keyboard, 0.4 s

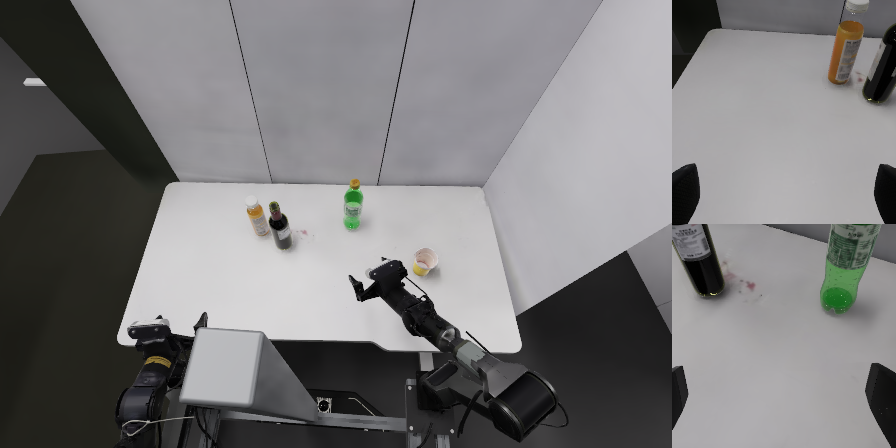R 89 887 371, -45 51 73, 86 4 51, 99. L -365 827 222, -5 52 85, 100 -2 7, 99. Camera 1068, 0 86 51, 100 0 0

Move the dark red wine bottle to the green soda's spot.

R> a81 f21 w41 i3 q3
